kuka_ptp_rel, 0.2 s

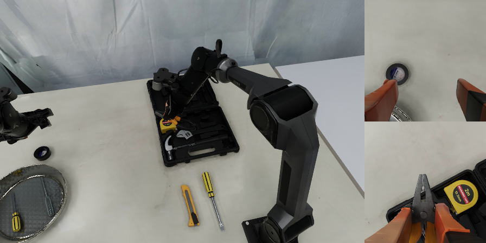R joints 14 113 -89 30 64 -57, 385 -84 149, 3 46 -89, 87 -44 -20, 24. L joints 5 95 -62 -1 30 -17, 399 310 160, 52 -3 -86, 27 -94 20, 68. Camera -92 -15 717, 60 -15 -78, -21 -98 2

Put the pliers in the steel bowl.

R: PTP_REL {A1 0.96, A2 -2.15, A3 2.16, A4 2.60, A5 -0.52, A6 4.41}
R: GRIP(0.0)
L: PTP_REL {A1 -1.99, A2 -3.60, A3 1.62, A4 -3.97, A5 0.37, A6 -2.53}
L: GRIP(68.2)
